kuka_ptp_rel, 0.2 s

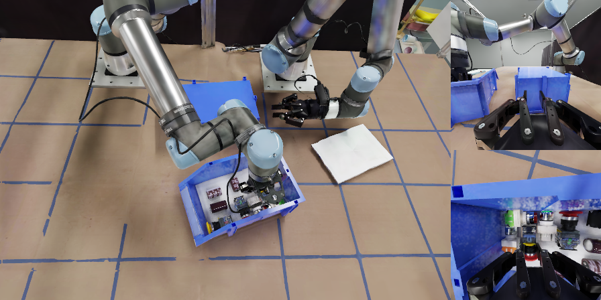R joints 121 -42 65 -114 -82 12, 590 173 54, -5 15 -99, 33 -93 -16, 30. L joints -43 -109 -136 -109 46 176, 318 244 113, 3 -100 -6, -100 -3 0, 32. Camera 870 12 807, -49 6 -87, 2 100 6

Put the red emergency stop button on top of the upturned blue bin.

R: PTP_REL {A1 -0.02, A2 0.02, A3 -0.34, A4 0.43, A5 0.08, A6 -0.03}
R: GRIP(12.9)
L: GRIP(31.8)
